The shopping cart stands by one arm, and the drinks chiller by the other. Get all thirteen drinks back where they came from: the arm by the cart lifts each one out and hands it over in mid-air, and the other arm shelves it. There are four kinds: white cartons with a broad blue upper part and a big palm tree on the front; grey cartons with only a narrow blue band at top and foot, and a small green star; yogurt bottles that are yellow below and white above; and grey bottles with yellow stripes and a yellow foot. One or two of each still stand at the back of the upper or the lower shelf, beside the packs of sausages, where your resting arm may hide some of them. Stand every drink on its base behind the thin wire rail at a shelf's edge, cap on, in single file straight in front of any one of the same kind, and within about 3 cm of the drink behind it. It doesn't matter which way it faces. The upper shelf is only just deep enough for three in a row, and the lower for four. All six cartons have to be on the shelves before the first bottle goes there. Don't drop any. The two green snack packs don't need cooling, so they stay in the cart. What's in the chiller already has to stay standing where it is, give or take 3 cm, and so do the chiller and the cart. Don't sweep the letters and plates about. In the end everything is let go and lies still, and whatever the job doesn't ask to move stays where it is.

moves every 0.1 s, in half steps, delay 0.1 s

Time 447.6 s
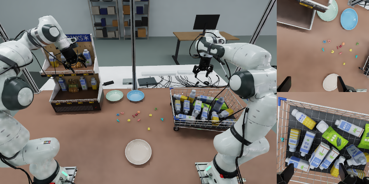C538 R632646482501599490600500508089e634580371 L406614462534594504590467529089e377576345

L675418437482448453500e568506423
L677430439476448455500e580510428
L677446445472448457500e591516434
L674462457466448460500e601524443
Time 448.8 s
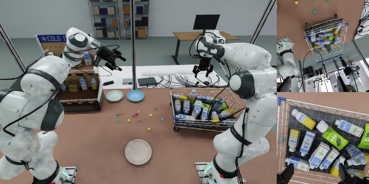C538 R632646482501599490600500508089e634580371 L485599448583556498520473594089e409585334

L551562559459464486500e579552520
L537556556467468488500e567546517
L526544547474474493500e555540515
L516530537482480495500e544532510
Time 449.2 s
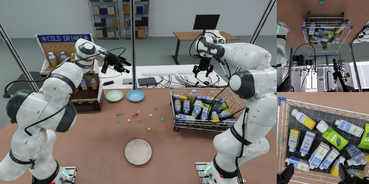C538 R632646482501599490600500508089e634580371 L494608455588548498505495600089e418590338

L509516526492486498500e532524504
L503506520496490500500
L501502516500492500500
L501502516500492500500
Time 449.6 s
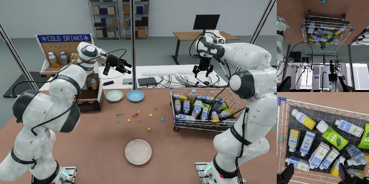C538 R632646482501599490600500508089e634580371 L495611457588547499501500600089e420591339

L501502514502492500500
L501502514502492500500
L501504512502494502500
L500506508
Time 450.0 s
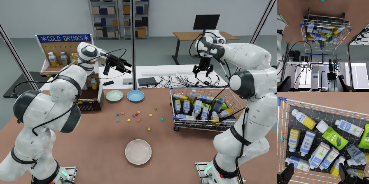C538 R632646482501599490600500508089e634580371 L496611458589546500499501600089e421592339

L498504506
hold
hold
L498496496
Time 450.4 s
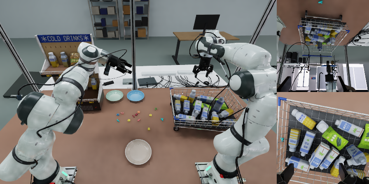C538 R632646482501599490600500508089e634580371 L496612459588547503497500600089e423594339

L498496496
L500496496
L500498494
L500498494
L500498494
L500498494
R500506496500502500500 L500498494
R500512492502504500500 L500498496
R501542474504518498500
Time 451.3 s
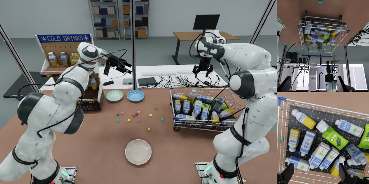C538 R632646482501599489600500508089e634580370 L496611459588548503497499600089e423594339

R502570454508530498500
R504606422510546497500
R507630394514556497500
R508654378514562499493
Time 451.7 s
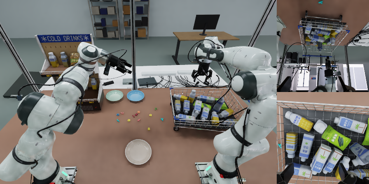C538 R632658479501600492600498493089e634579366 L496611459588548502498500600089e423594339

R510668372516562499493
R509654390514550501493
R506636412512538501500
R503582442508524500500
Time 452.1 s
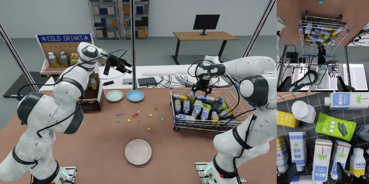C538 R634684465501600497594498465082e635577355 L495611459588547502498500600089e423594339

R500536468506514502500
R499502486506508502500
R498484494506506502500
R496482494506506502500
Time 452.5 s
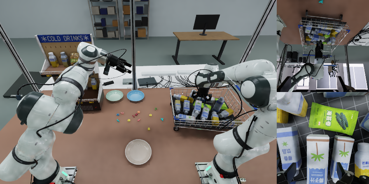C538 R634694460501600498592498460082e635576353 L495611459588547502498500600089e423593339

R496482492504506502500
R496484492504506502500
R496486492
R496492492
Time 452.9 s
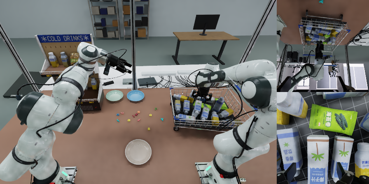C538 R634693461500600500591500458082e635576352 L496611459588547502498500600089e423593339

R496496494
R498500496
hold
R500504502
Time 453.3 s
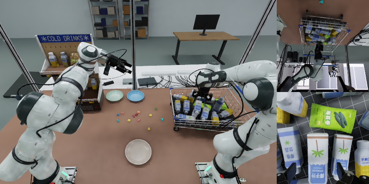C538 R634691459500600501590500457082e634576349 L496611459588547502498500600089e423593339

R500502504
R500502504
R500502504
R500502504
R500502504
R500502504
R500502504
R500514504
R502524506
R502560506
R502592504496500500500
R502596502
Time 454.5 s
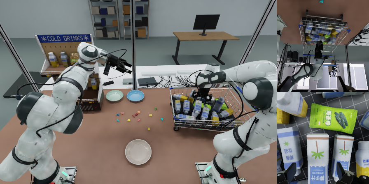C538 R634695460500600501590501457082e634576351 L496611459588547502498500600089e423593339

R502586502
R502554504
R502526504
R500508504
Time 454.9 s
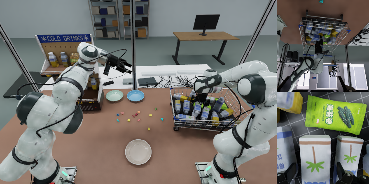C538 R634706459500600499590500457082e635577358 L496611459588547502498500600089e423593339

hold
R500500504500500500460
R500500504500500500460
R500500502500500500460
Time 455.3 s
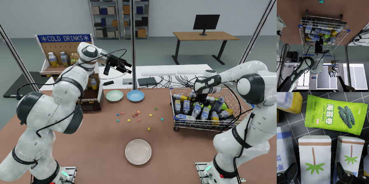C538 R634707460500600499590500457074e635577359 L496611459588547502498500600089e423593339

R500500502500500500460
R500502502500500500460
R500502500500500500460
R500482500500500500460
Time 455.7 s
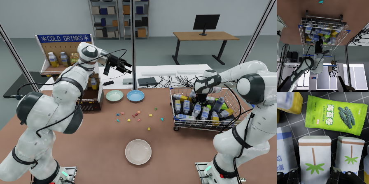C538 R634707460500600499590500457049e635577359 L495611459588547502498500600089e423593339

R500460500500500500460
R498416502
R494374500500500502490
R466346496499508512490
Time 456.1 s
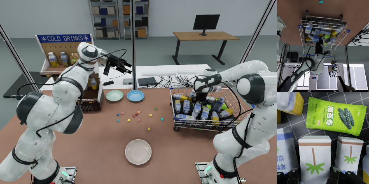C538 R634703461500600499590500457049e634577358 L495611459588547502498500600089e423593339

R436334491501516522490
R393342487498526536490
R361358483496532548490
R339370484491536554490
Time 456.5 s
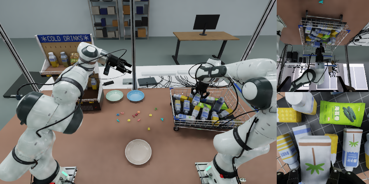C538 R623683462486599498585511448049e634576350 L495611459588547502498500600089e423593339

R331378486487538557490
R328380487483538559490
R328378487481538559490
R330374488477536559490
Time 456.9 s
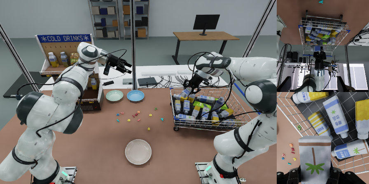C538 R597666461456590498565530431049e634576347 L495611459588547502498500600089e423593339

R331372486475534559490
R331370486471532561490
R333370486469530561490
R333372486465528560490
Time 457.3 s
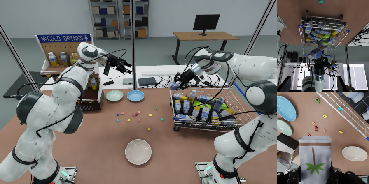C538 R569650461430571498540537416049e634576347 L495611459588547502498500600089e423593339

R334376488463524560490
R332392492461522560490
R332410498459518560490
R332442506457516560490
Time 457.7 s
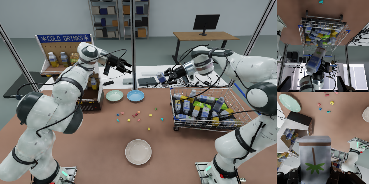C538 R543633458410544498517529406049e633576348 L495611459588547502498500600089e423593339

R331466510455512560490
R339484514457508554490
R347490514464506548490
R373488518476504535490 L500500500500500500491
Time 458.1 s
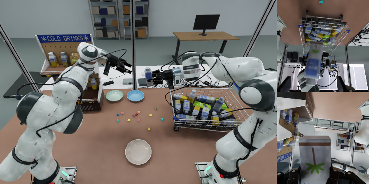C538 R517629457401514497504508400049e629577356 L496611459588547502498500600089e423593339

R397484517487502525490 L500500500500500500491
R435476517495502516490 L500500500500500500491
R461472516501502510490
R481470513504502506490
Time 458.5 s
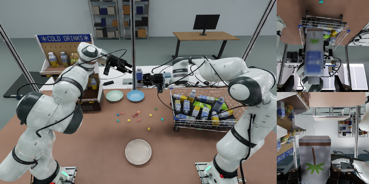C538 R502631458400502497503498400049e623579365 L496611459588547502498500600080e423593339

R492472510506502504490
R494474508506502504490
R496478506504502504490
R496480506
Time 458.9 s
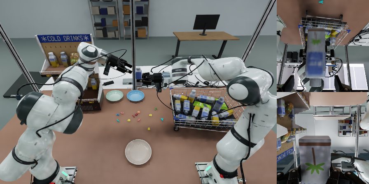C538 R501630458400502497503498400049e623580366 L496611459588547502498500600080e423593339

R496480504
R496482504
R496488502
R498494500
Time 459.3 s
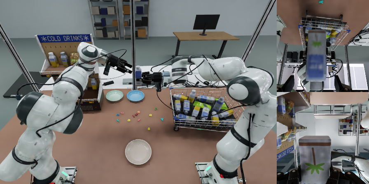C538 R501628459400500497503499400049e623580366 L496611459588547502498500600080e423593339

R502498500
hold
R504500500
hold
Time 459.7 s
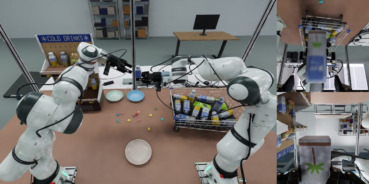C538 R500627459400500498502500400049e623580366 L496611459588547502498500600080e423593339

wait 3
L510504500
L520508501
L552524505502500504500
L578536506
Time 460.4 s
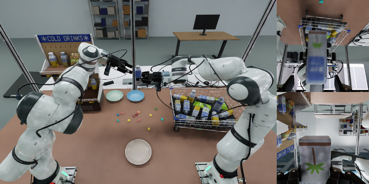C538 R500627459400500498502500400049e623580366 L497612459588547502498500600080e423594339

L576536508
L562530511
L531516518
L511506523
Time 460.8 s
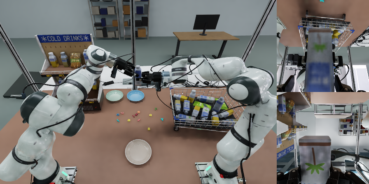C538 R500627459400500498502500400049e623580366 L508617457587549500500499600080e424595339

L503502522
L503502520
L505502518500496500460
L507502516500496500460
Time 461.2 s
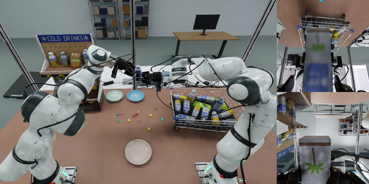C538 R500627459400500498502500400049e623580366 L508617458587549501500498600079e425595340

L505504514500496500460
L505508510498496502460
L506510502498498502460
R498496498 L504508500498498502460
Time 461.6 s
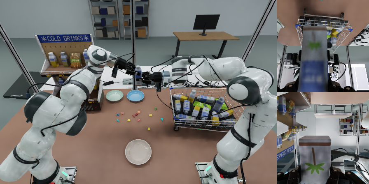C538 R501628459400500498502499400049e623580366 L508617459588548502499498600049e426596341

R496492498502500500531 L502506500500498502460
R496490496502498500531
R496490496502498500531
R498494498502500500525 L498502498
